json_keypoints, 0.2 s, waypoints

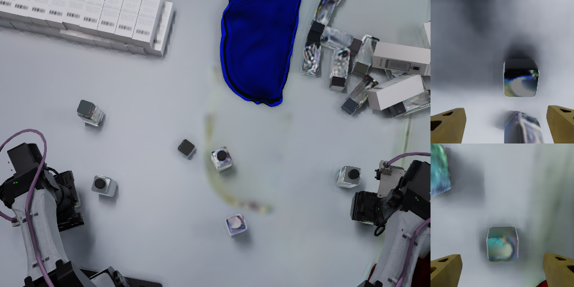R 275 -330 58, 6 -1 -100, 0 -100 1, 66. L 174 340 59, -2 -7 -100, 89 46 -5, 65. Camera 146 10 1259, 18 3 -98, 17 -98 0
{"right": {"points": [268.4, -328.6, 178.1, 275.1, -287.2, 57.8, 275.3, -372.7, 58.8]}, "left": {"points": [177.3, 348.2, 178.4, 212.0, 359.0, 56.4, 136.8, 320.4, 61.0]}}

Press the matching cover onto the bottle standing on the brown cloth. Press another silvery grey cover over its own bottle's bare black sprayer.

{"right": {"points": [265.7, -329.6, 178.0, 263.9, -286.0, 58.2, 265.7, -372.4, 57.8]}, "left": {"points": [180.9, 351.4, 178.5, 218.8, 370.6, 58.3, 142.9, 330.2, 58.7]}}
